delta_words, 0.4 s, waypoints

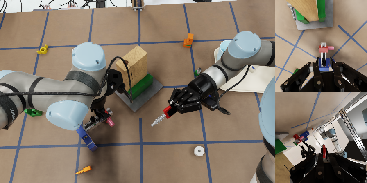R 76 642 217, -80 4 -59, 48 -55 -68, 11. L -175 697 231, -14 98 -12, 63 0 -78, 42. Camera 809, -4 91 41, 100 4 0

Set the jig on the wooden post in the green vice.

R close 11 L left 9 down 49 near 7 tipaway 1 open 1
